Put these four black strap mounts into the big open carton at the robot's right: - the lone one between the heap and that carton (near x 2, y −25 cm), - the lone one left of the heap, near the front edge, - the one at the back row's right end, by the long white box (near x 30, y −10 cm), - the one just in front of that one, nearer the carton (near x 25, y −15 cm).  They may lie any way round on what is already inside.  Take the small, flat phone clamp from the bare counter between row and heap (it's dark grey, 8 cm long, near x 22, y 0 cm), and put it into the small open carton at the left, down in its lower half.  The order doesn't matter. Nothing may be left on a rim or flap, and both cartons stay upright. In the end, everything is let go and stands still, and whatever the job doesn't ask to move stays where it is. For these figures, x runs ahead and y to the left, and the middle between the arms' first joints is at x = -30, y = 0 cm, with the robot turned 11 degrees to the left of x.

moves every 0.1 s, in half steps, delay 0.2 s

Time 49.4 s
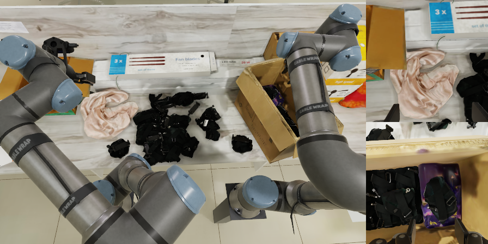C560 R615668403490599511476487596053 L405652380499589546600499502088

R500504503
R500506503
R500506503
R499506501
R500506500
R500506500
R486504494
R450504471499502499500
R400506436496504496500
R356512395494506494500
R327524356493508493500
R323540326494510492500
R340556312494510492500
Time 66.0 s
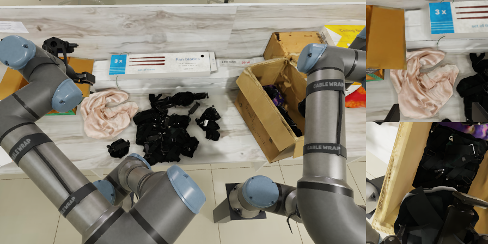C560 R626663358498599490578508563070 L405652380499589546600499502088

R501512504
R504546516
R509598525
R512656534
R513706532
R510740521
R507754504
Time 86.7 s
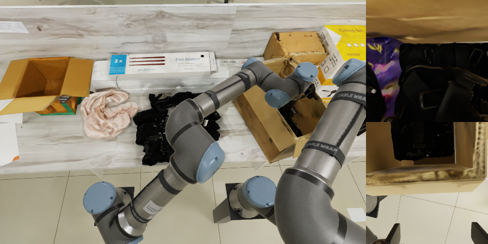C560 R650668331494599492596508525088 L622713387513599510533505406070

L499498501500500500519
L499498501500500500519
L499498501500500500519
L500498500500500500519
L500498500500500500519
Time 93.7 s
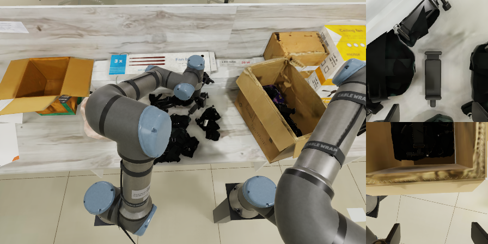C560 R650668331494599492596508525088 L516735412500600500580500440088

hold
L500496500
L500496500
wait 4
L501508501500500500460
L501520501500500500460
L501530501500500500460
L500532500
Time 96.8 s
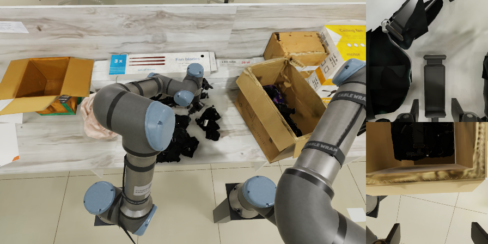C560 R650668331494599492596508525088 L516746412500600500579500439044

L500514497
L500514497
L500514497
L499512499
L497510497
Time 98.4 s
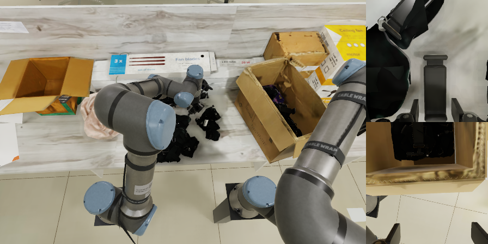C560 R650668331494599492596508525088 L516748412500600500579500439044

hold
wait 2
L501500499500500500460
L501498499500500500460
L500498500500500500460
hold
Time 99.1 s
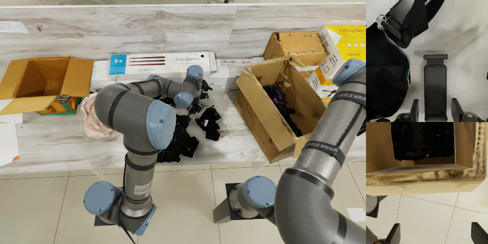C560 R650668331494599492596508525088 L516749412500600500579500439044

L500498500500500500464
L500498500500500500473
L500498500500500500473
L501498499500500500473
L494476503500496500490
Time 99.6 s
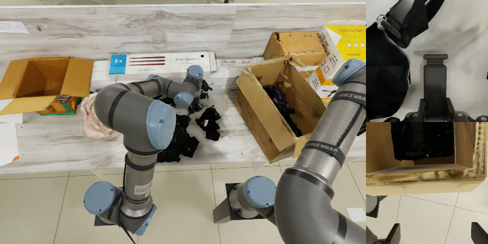C560 R650668331494599492596508525088 L516749412500600500579500439028

L479416507500490500490
L453338508500482500490
L426260501500476500490
L435290498500478500490
L421264481500476500490
L420270467500476500490
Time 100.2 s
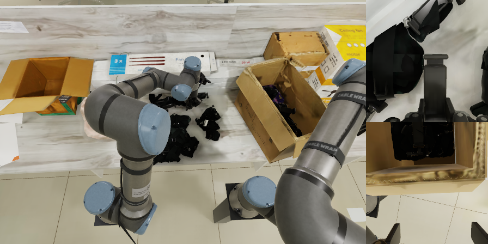C560 R650668331494599492596508525088 L510729412500600499584500445028

L427300463500480500490
L447354468500484500490
L466408478500490500490
L481450487
L491474494
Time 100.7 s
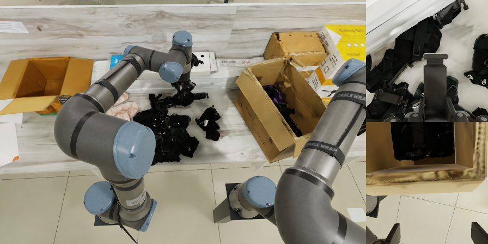C560 R650668331494599492596508525088 L500701408500600499589500454028

L496486499
L500492500
L501496501
hold
hold
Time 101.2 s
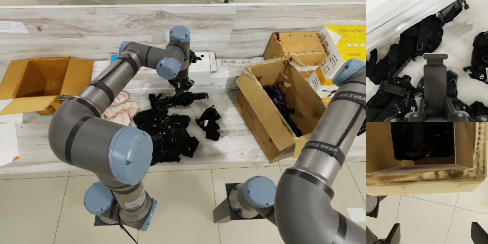C560 R650668331494599492596508525088 L498698407500600499589500455028

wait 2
L492500509
L465498533503496500490
L421492566500492500490
L364488605500484500490
L302482636500478500490
L330486613500482500490
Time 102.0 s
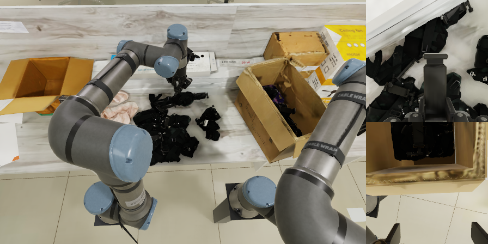C560 R650668331494599492596508525088 L493697412500600500590500457028

L281482627500478500490
L227480630500474500490
L269484604500478500490
L210482605500474500490
L279488572500480500490
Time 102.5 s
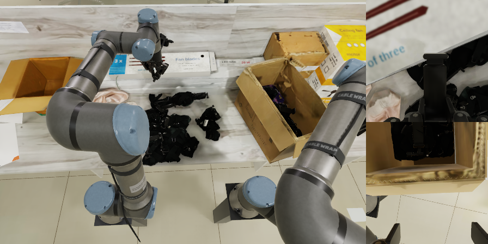C560 R650668331494599492596508525088 L461694432500600500595500468028

L215484568500476500490
L281488546500482500490
L210484538499476501490
L275488523497480500490
L207486510497476500490
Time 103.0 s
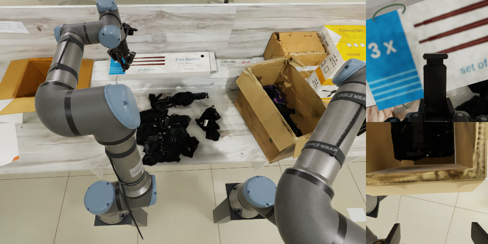C560 R650668331494599492596508525088 L423691443500600501598500479028

L274490499499480499490
L213488479500476500490
L281492478500482500490
L229490456500478500490
L295492461500484500490
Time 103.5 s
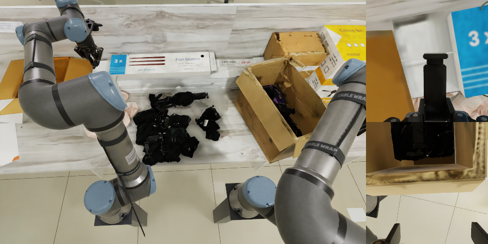C560 R650668331494599492596508525088 L384689444500600500600500491028

L255490439500480500490
L238490419499478499490
L289492430499482499490
L290494417499482499490
L318494420500484500490
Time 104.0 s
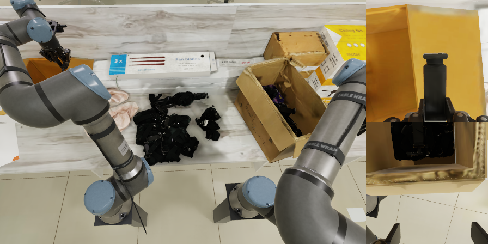C560 R650668331494599492596508525088 L348687436500600500600500501028

L352496431500488500490
L396498449500492500490
L437500467
L467502482
L484502490
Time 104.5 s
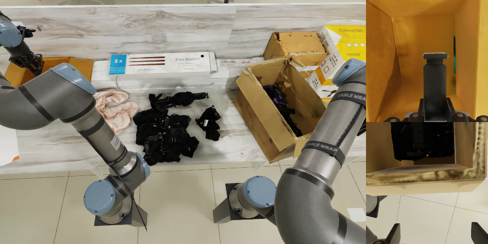C560 R650668331494599492596508525088 L325686427500600500600500508028

L493502496
L497502497
hold
hold
hold
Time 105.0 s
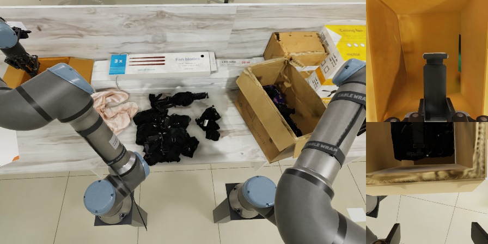C560 R650668331494599492596508525088 L323687426500600500600500508028

L497518503
L490562510
L482626519
L478694523
L480750520
L487708516
L497726506
L507724499
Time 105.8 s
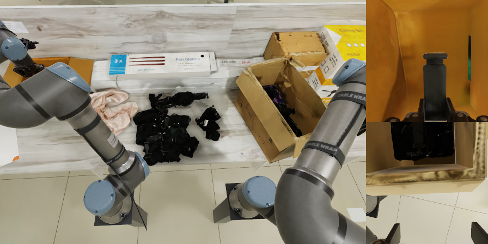C560 R650668331494599492596508525088 L320711429500600500600500508028

L514718491
L517682489
L515626490
L513576493
L508540497
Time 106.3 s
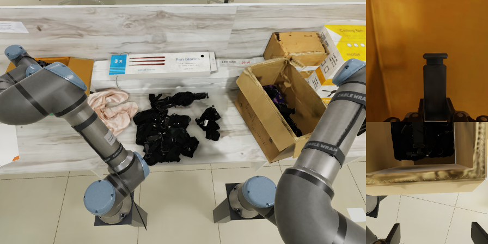C560 R650668331494599492596508525088 L321741428500600500600500508028

L507520499
L504510499
L503502500
hold
L501496501
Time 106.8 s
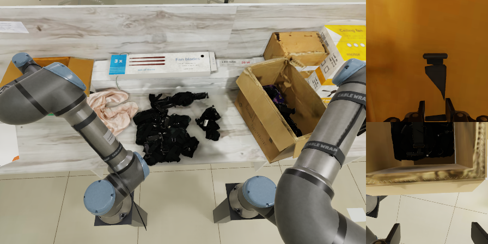C560 R650668331494599492596508525088 L322746427500600500600500508028

L501494501
L501494501
L501494501
L500494500
L499494501
L499494501
L499496501
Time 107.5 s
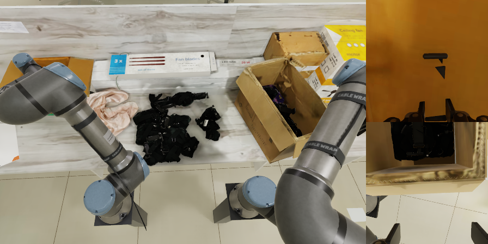C560 R650668331494599492596508525088 L322746427500600500600500508028

hold
hold
hold
L500500500500500500538
L500500500500500500538
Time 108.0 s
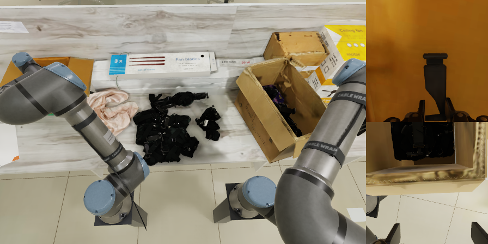C560 R650668331494599492596508525088 L322745427500600500600500508028

L500500500500500500538
L500500500500500500538
L500500500500500500537
L500500500500500500522
L500500500500500500508
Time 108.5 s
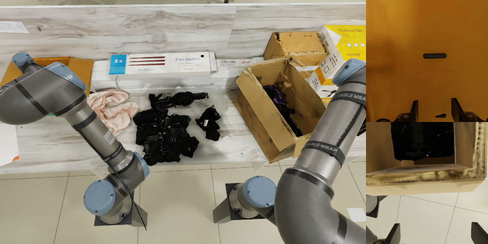C560 R650668331494599492596508525088 L322745427500600500600500508058

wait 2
L496478501
L492418506
L489334509
L492252503
L494284500
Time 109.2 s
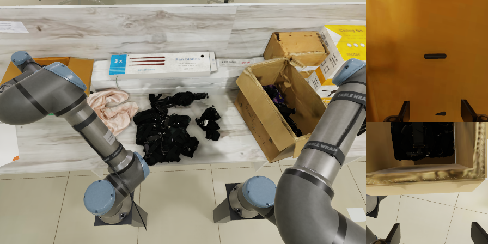C560 R650668331494599492596508525088 L321740428500600500600500508066

L506252489
L518256479
L521284476
L518342479
L514402483
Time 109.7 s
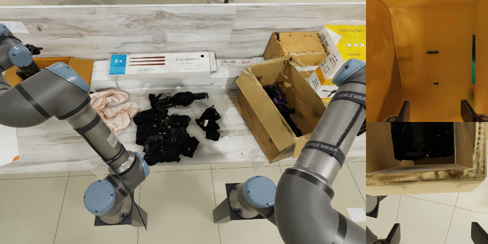C560 R650668331494599492596508525088 L321707428500600500600500508066

L506448489
L501476493
L500488494
L500496497
hold
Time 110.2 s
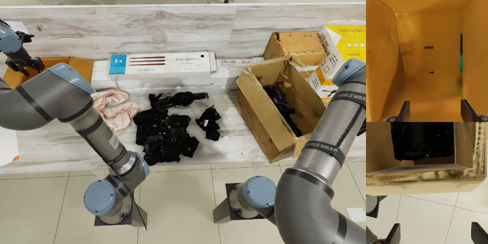C560 R650668331494599492596508525088 L323691426500600500600500508066

hold
hold
hold
hold
hold
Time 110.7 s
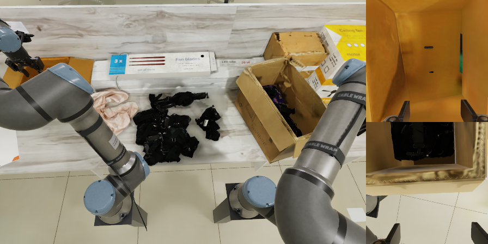C560 R650668331494599492596508525088 L323691426500600500600500508066

hold
hold
hold
hold
hold
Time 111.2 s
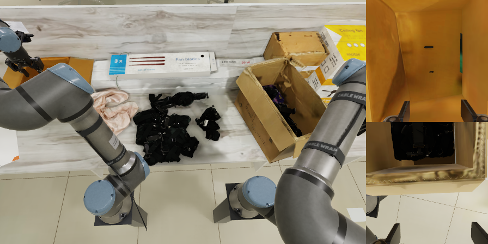C560 R650668331494599492596508525088 L323691426500600500600500508066

hold
hold
hold
hold
hold
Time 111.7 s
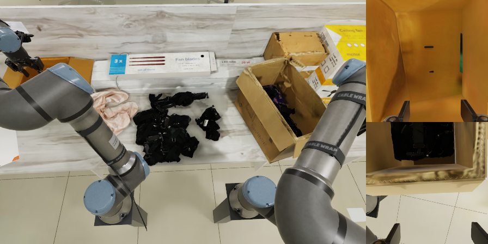C560 R650668331494599492596508525088 L323691426500600500600500508066

done
